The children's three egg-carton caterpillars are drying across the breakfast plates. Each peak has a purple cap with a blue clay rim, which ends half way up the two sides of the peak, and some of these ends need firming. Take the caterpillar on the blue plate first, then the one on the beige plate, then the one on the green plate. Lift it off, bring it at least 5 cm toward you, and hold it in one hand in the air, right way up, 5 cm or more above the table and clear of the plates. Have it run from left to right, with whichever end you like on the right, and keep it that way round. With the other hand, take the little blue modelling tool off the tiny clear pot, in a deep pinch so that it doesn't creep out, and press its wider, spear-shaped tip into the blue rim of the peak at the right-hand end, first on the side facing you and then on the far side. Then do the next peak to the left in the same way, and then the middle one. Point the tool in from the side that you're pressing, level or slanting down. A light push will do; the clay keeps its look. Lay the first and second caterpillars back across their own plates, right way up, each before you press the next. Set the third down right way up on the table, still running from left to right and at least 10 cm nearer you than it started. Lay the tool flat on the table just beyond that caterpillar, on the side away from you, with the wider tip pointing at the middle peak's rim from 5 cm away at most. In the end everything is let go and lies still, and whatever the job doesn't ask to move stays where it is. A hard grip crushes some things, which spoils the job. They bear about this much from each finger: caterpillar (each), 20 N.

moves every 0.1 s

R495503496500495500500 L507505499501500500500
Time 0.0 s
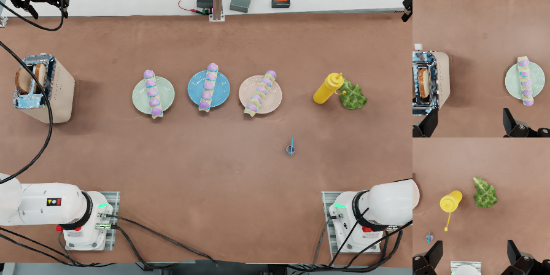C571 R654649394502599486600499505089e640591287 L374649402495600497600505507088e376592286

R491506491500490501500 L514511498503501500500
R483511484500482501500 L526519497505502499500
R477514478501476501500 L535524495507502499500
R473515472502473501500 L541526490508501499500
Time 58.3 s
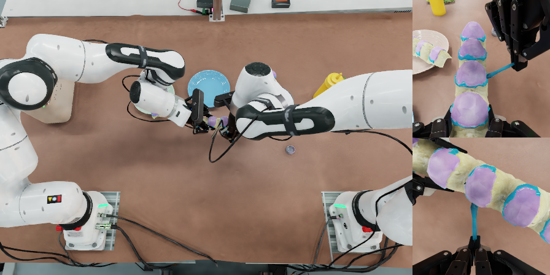C571 R517727326486596475589523539004e610596288 L502732346571571499499500400046e382623329

R517492495507475499496 L499500504
R521487496508473498496 L497500507
R523480500509472498496 L497501509
R525473503509471497496 L497501509
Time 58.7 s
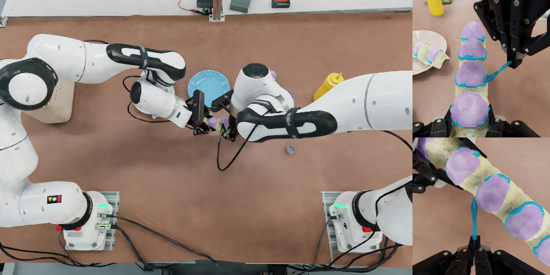C571 R519725327490597479574521564004e611596287 L502732345571571498498499400046e383623329

R525470507509471497496 L497500508
R525469510509471496496 L498499507
R523471514509471496496 L499499505
R521474517508471496496 L501499503
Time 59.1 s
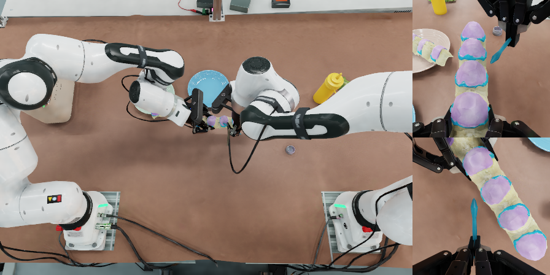C571 R523718331495599485552515584004e614594284 L501732347571571499500500400046e382623329

R519479520508471497496 L502499501
R518483523508471497496 L502499500
R517488526509471496496 L502499499
R516491526509472496496 L502500499
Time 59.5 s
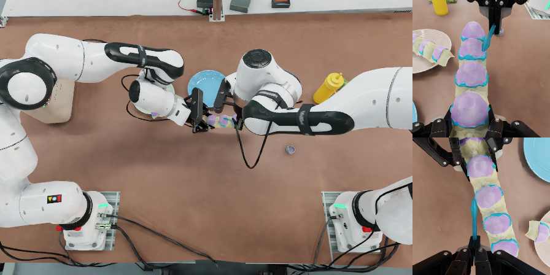C571 R525715339498600492526508596004e615594284 L501732347571571500500500400046e382623329

R513493527508472496496 L502500499
R511495529508472496496 L502500499
R508497531508472497496 L502500498
R505500532508472497496 L502500498
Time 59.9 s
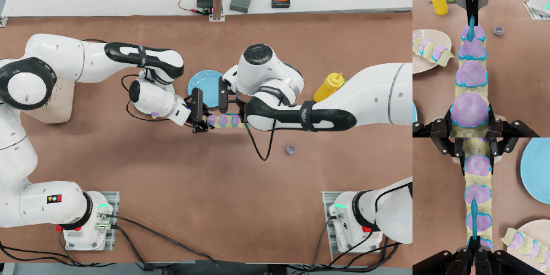C571 R527713348500600499498501600004e615594285 L501732347571571500500500400046e382623329

R502504533509472497496 L501500498
R500506533509472497496
R498509532509471498496
R497511530508471498496
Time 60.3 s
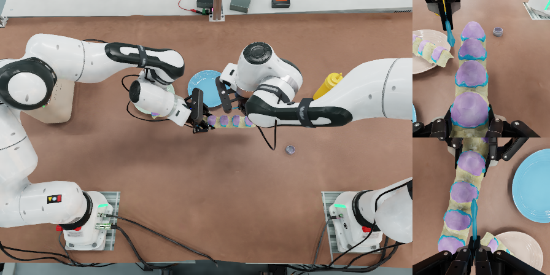C571 R527715356499600506473494596004e614595288 L501732347571571499499500400046e382623329

R497514529508472498496
R496515527508472497496
R494515523509472497496
R493515521509472497496
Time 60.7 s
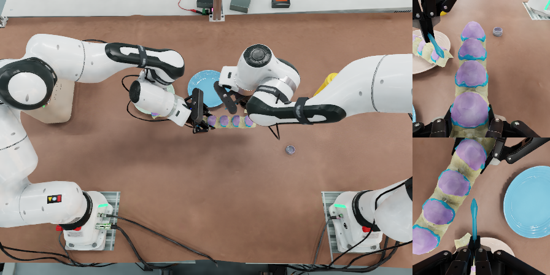C571 R525720364496599514445486582004e612597293 L501732347571571499499500400046e382623329

R491514516509472498496
R491513514508471498496
R491511510508471498496
R491510507509471498496
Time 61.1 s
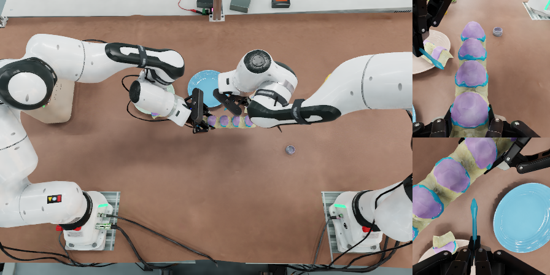C571 R521723369491598519424480562004e611600296 L501732347571571499499500400046e382623329

R490507503509472498496
R490506498508473498496
R494504495506479498496
R498504492504487498496
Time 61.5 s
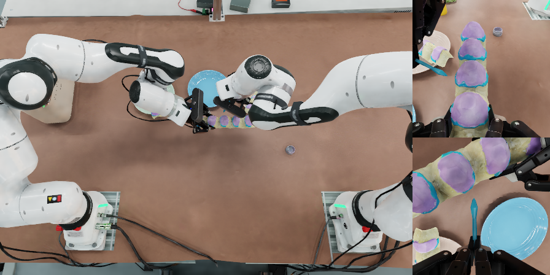C571 R517725370485596523412477541004e610601298 L501732347571571499499500400046e382623329

R502504490503493498496
R503503489502496498496
R504503488502497498496
R504503486502498498496
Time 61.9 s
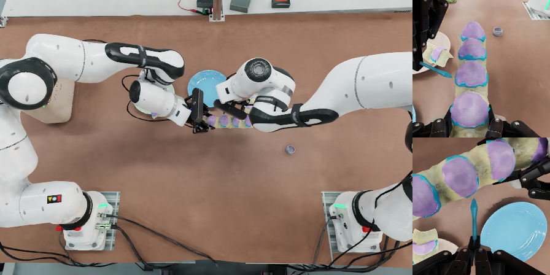C571 R517726369485596523411477538004e610601298 L501732347571571499499500400046e382623329

R504502488502498498496
R505501489
R504500491
R504499492
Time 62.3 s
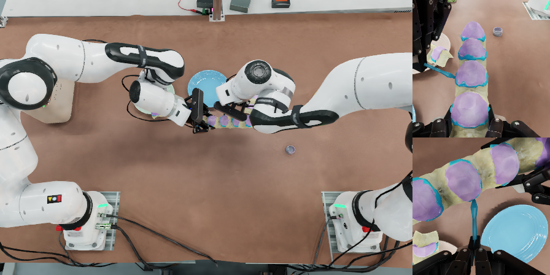C571 R517727368485596523410477537004e610601298 L501732347571571499499500400046e382623329

R504499493
R504499493
R504498493
R504497494
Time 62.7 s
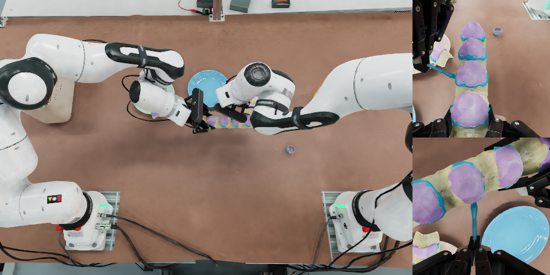C571 R517728367485596524410477536004e610601298 L501732347571571499499500400046e382623329

R504496496
R503497496
R503498497
R502499498
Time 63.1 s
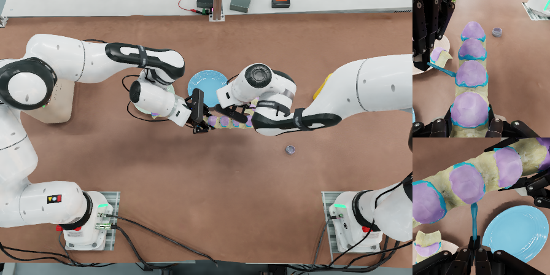C571 R517726366486596525410477536004e610600297 L502731347571570499499500400046e382623329

R501501498 L499501502
R501502499 L499501502
R501502499 L499501502
R500502500 L499500502
L499500502
L499500502
L499500502
L499500502
L499500502
L499500502
L499500502
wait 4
R500501506499503500496
R500501512498505500496
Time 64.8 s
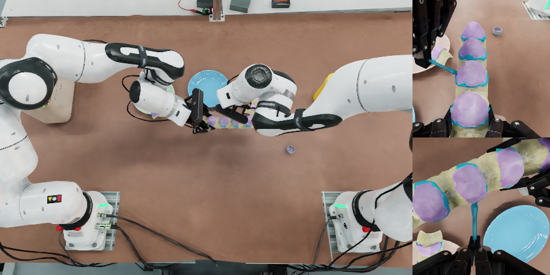C571 R518726366486596525410478537004e610600297 L501732347571571499499500400046e382624329

R502486513497510500496
R503471513496515500496
R503458512495517501496 L501499497
R510452503495519502496 L500500498499497501500
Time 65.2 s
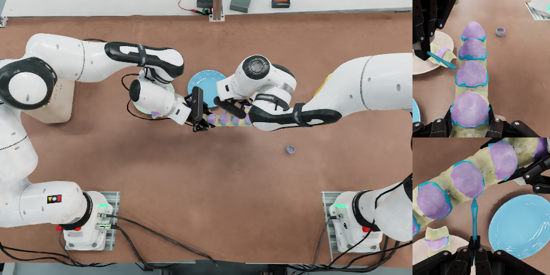C571 R520722368491597522415481549004e611599295 L501732349571570500500500400046e382624329

R518450493496520502496 L499501500499494501500
R523455487496520502496 L498501503499491501500
R530467479497520502496 L497500507499487501500
R535479472496519502496 L496499508498483500500
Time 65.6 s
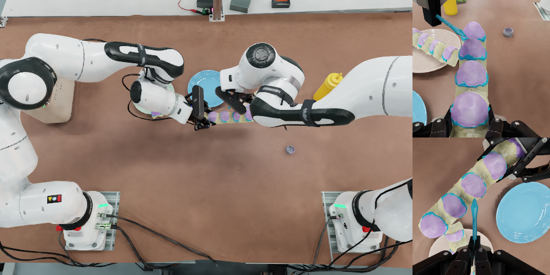C571 R526712364495598519426484565004e616595288 L502732352571570506507502400046e381623329

R538488468496519502496 L494498508498481500500
R540492466496520502496 L491499508497480501500
R540491466497520502496 L489500508497480501500
R540490467497520502496 L489500508497480501500e481491494
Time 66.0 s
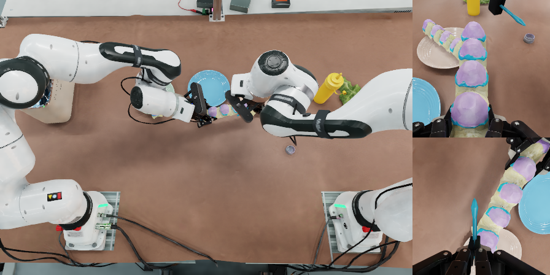C571 R535712355498599515438488577004e620591280 L502732357570570516522501402046e378623329

R539489467497520502496 L489499508498479501500e482491493
R539489467497520502496 L489499507498479501500
R538489468498520502496 L489500506498479501500
R538490467498520502496 L489501506497480501500
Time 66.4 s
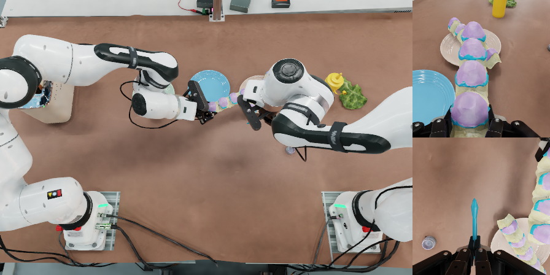C571 R547712343502600509455493589004e627589269 L501732364565570531542501409046e375622328

R538490467498520503496 L490501507497480501500
R537491467498520503496 L489501508497480502500
R536495468499520502496 L489500508498479502500
R535500468499520502496 L488499508498479502500e499488491
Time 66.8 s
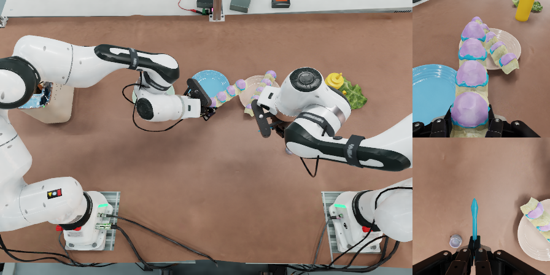C571 R558713333503600504473497596004e633588259 L500732369558570541558500418046e374621328

R533503468499519502496 L488499507499479502500e501487490
R531509469498519503496 L487499507499480502500
R530512471498520503496 L486499507499480501500
R528514473499520503496 L486500508499480501500
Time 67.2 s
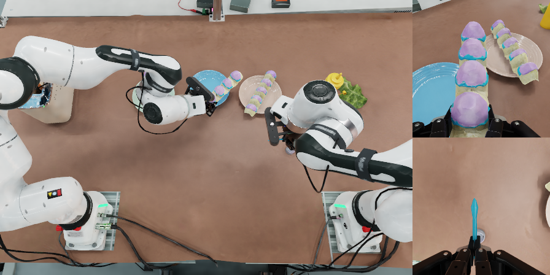C571 R567717324504600499489501599004e637588252 L499732374551570550570500429046e375621328

R526515475499522503496 L487500510499477502500
R523515477499525503496 L488500512499474502500
R514507487498527503496 L489499514499472502500
R506500496498528503496 L491498516500472501500
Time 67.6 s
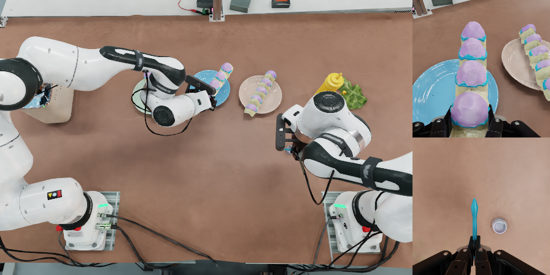C571 R576724314505600492516507598004e640589248 L496733380536571560586500450046e378621328

R498494504498529503496 L492500519501472501500
R496492508497529503496 L493503521501471501500
R497491509497527503496 L494518515500477501500
R496491510497523503496 L496529509499484501500
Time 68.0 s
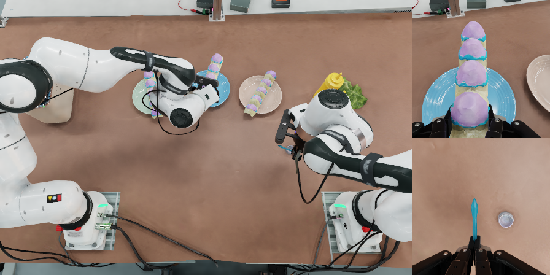C571 R577725313502599487541511590004e639589248 L494733388519570569596501472046e384621328

R495491510498519503496 L497538503498489500500
R494491510498516502496 L498540500497491500500
R494491510499511502496 L500533498497494500500
R493491510499510503496 L503529497498496500500
